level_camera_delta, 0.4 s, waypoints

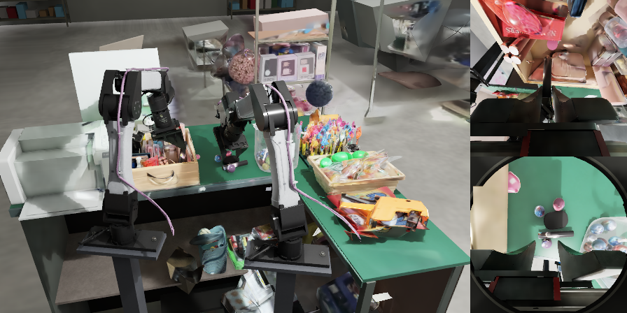R -21 708 1238, -23 80 55, 92 0 38, 51. L -186 646 1198, 19 98 -5, -24 10 97, 21. Camera 771, 0 50 87, 100 0 0

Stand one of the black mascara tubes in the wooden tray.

R504534488495500498501 L502522498498502500479
